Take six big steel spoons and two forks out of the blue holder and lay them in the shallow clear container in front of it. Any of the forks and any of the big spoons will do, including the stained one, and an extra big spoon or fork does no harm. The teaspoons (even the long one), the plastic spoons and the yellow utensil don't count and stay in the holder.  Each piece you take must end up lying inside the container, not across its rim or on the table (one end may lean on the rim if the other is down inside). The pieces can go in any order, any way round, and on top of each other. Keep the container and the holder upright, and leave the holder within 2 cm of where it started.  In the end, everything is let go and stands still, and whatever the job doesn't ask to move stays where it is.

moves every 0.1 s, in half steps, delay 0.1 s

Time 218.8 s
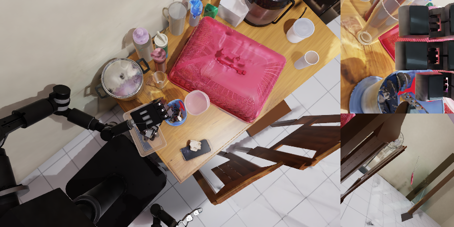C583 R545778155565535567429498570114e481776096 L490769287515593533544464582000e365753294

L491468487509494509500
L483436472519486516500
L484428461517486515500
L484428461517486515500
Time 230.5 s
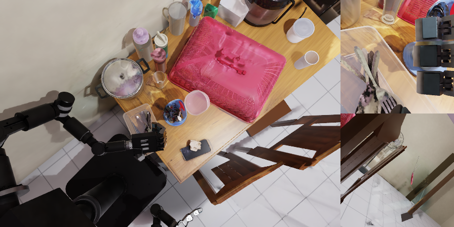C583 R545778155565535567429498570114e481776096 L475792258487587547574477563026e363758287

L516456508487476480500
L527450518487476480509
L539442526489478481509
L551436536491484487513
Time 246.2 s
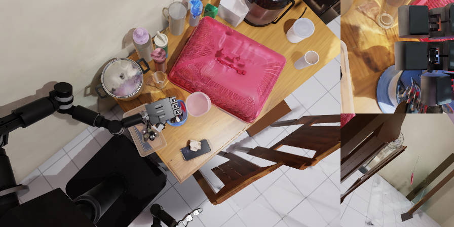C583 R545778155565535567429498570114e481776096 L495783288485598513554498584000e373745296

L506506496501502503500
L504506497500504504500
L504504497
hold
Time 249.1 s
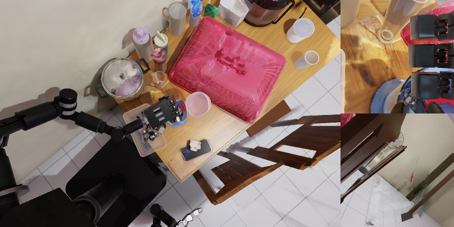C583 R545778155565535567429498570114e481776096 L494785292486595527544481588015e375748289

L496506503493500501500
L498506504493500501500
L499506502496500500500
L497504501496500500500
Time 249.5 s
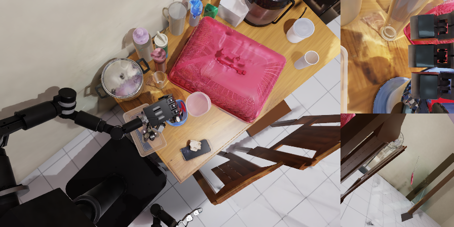C583 R545778155565535567429498570114e481776096 L493786292486596523544485588015e374749290

hold
L501502503
L504502502
L504504502499502497500
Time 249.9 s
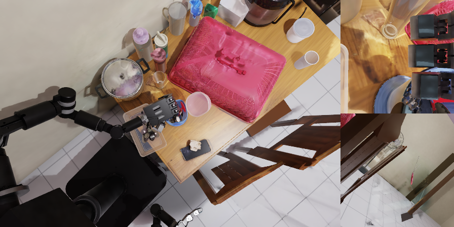C583 R545778155565535567429498570114e481776096 L493787292486597521544487589015e374749291

L504504502
L503502504
L502502501
L502502501500502500500
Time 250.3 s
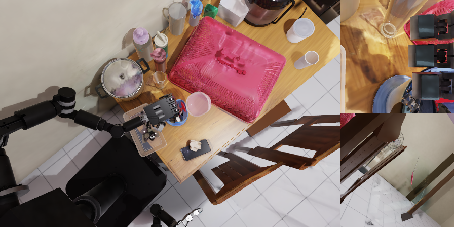C583 R545778155565535567429498570114e481776096 L494788293487597521545486588015e373749291

L503504504
L504504502499502497500
L504502502
hold
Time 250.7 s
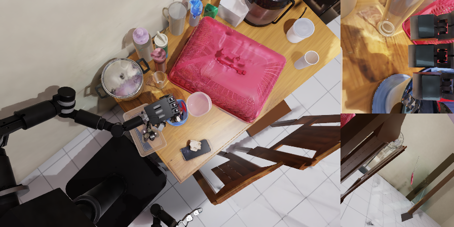C583 R545778155565535567429498570114e481776096 L495788293489597521546487588015e373748291

hold
hold
hold
L508498506501512503500
L519494511503522504500
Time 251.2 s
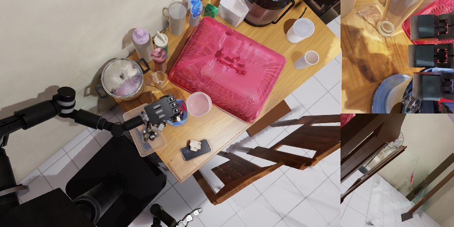C583 R545778155565535567429498570114e481776096 L495788293489597521548487587015e373748292

L513498511498512504486
L503504504496502505486
L499510497492498507500
L499514497490498511500
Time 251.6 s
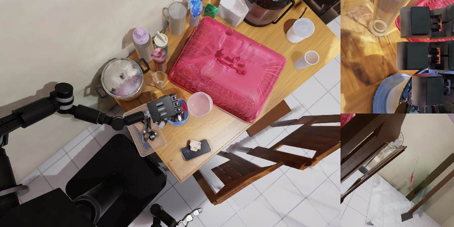C583 R545778155565535567429498570114e481776096 L497789295487597520554490584000e373745295

L501508498493498505500
hold
L493490496
L487480496
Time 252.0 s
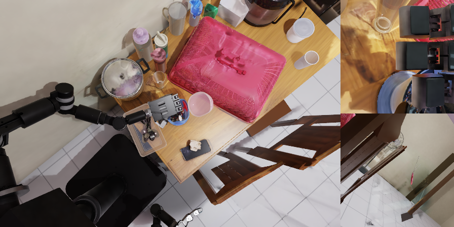C583 R545778155565535567429498570114e481776096 L497789294483597516553495584000e374744295

L483474494
L478468494
L483472494
L487478496
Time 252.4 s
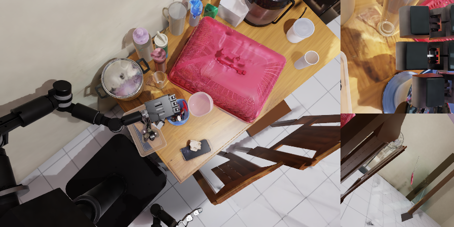C583 R545778155565535567429498570114e481776096 L493784293483597516553495584000e372744298

L485476495
L483474494
L490486497
hold
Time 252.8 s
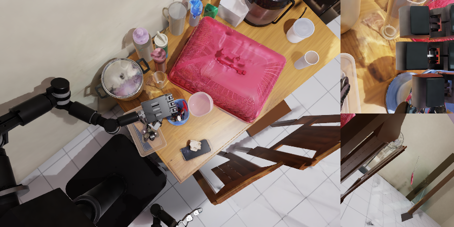C583 R545778155565535567429498570114e481776096 L490779291483597516553495584000e371742301

hold
hold
L505506507505500503500
L509512513511500505500
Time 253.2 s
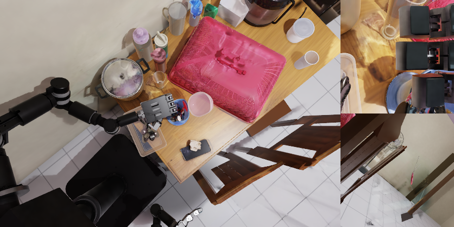C583 R545778155565535567429498570114e481776096 L490779292483597517553495584000e371742301

L508510511511500505500
L513508506512500503500
L516506503513500504500
L511504501509500504500
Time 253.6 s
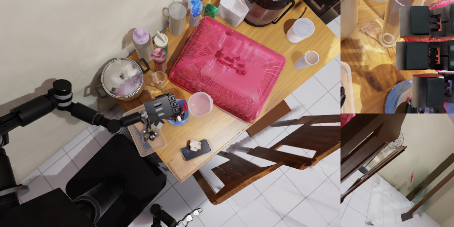C583 R545778155565535567429498570114e481776096 L492782294479594525553489584000e374742299

L511500496505498503500
L512498495508498502500
L512498493508500502500
L512498495507500504500
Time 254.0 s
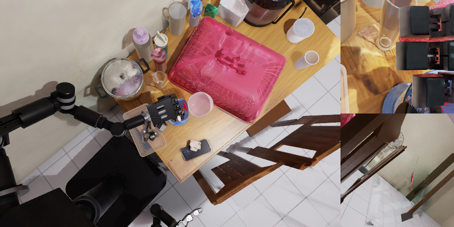C583 R545778155565535567429498570114e481776096 L494782294477592531553486584000e377741295

L506498496
L504502497503502499517
L504506502504502495517
L503506504505502494506
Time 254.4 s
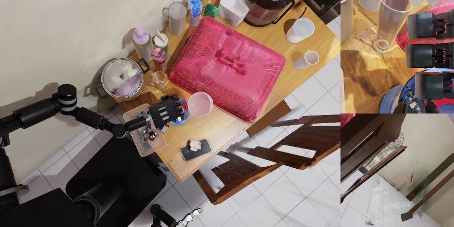C583 R545778155565535567429498570114e481776096 L496781293477591534553483583015e379741294

L501506503504502495500
L501506503504500497500
L501506503504500497500
L502504501504502495500
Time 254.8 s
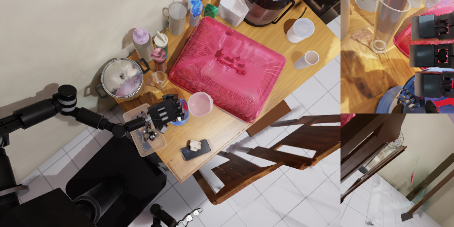C583 R545778155565535567429498570114e481776096 L496783294480591537553478582018e378743293

L502504501
hold
L502502501501500498500
L502502501502502496500
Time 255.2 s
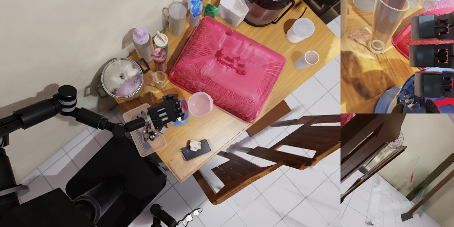C583 R545778155565535567429498570114e481776096 L497783294482591539553476581018e377743293

L501504503504502497500
L501504503504500497500
L501506503504500497500
L499506502504502497500
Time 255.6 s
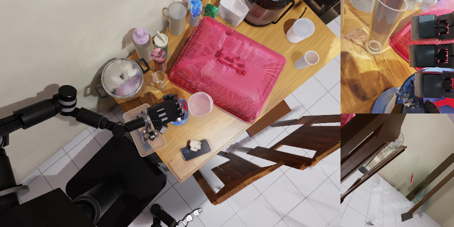C583 R545778155565535567429498570114e481776096 L497784294485590541553473580017e377744293

L500504500
L501506503504500497500
L502504501
hold
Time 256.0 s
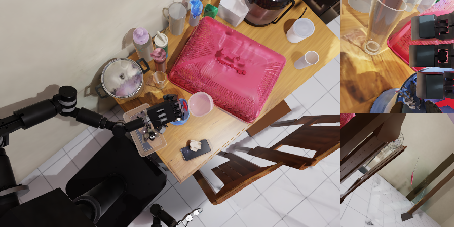C583 R545778155565535567429498570114e481776096 L497785295487589543553470579017e376744293

hold
hold
hold
L500498504492506498500
L503494508483512494500
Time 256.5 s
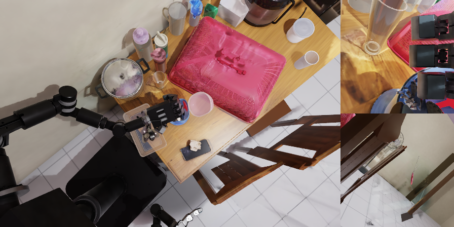C583 R545778155565535567429498570114e481776096 L497785294488590542554471579017e376744293

L503498512492504494500
L501504512502496496500
L502506505503496495500
L504506506503496495500
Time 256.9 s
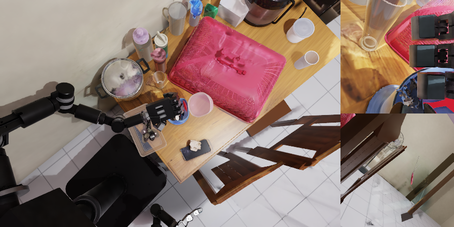C583 R545778155565535567429498570114e481776096 L498785297492592537554472579017e374744296

L501506507
L501504503501498498500
L503504504
L503504504496500498500
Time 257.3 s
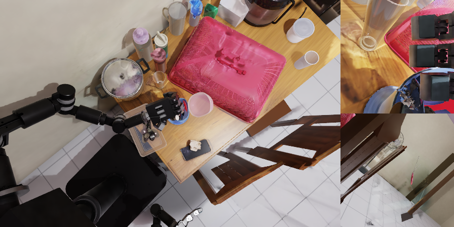C583 R545778155565535567429498570114e481776096 L498786298494592538552470580017e374745295

L504502502494502499500
L504502502496502500500
L503502504496500500500
L503504504496500500500
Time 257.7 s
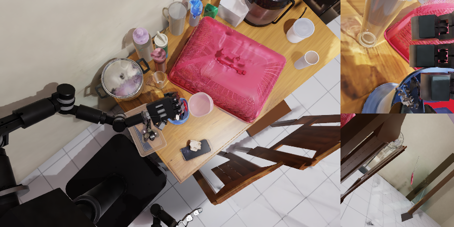C583 R545778155565535567429498570114e481776096 L499787297495594535553473581018e374744295

L503504504496500500500
L503502504496500500500
L503502504496500500500
L503504504496502500500
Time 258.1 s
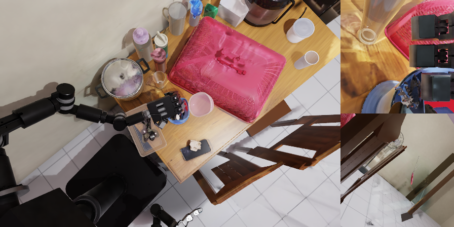C583 R545778155565535567429498570114e481776096 L500788298495595531553476582018e375744295

L503504504496502500500
L503502504496500500500
L502502501
hold
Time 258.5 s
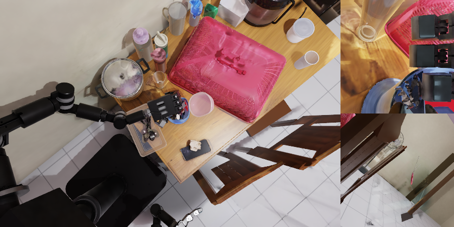C583 R545778155565535567429498570114e481776096 L500788299495596528553479582018e375744296

hold
hold
hold
L496482500513506506493
L491464500525510512493
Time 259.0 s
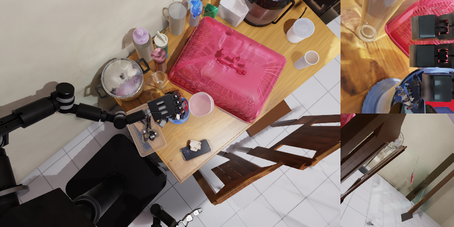C583 R545778155565535567429498570114e481776096 L500788299494595530554478581014e375743296

L496476498513506506500
L501494498
hold
hold
